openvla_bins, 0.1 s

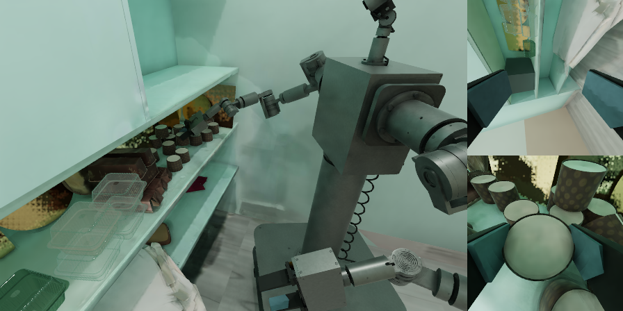R -272 -111 1233, -80 59 12, -24 -49 84, 59. L 80 301 502, -94 30 13, 33 80 50, 82. Base. Head -33 40. Camera 609, 0 -86 -51

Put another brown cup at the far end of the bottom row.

137 133 119 128 121 124 168 128 128 128 128 128 128 255 128 128 128 128 128
